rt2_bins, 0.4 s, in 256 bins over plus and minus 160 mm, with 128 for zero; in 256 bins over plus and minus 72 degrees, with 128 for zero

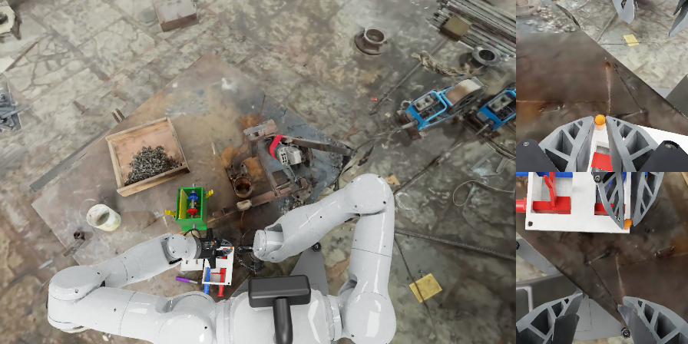R 197 53 123, 2 26 -97, 100 -10 0, 39. L 236 149 74, 8 -70 -71, -99 -11 0, 9. Camera 51 39 1213, 41 -2 -91, -5 -100 -1

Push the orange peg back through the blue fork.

0 128 128 128 128 128 128 130 127 127 138 128 128 128 255
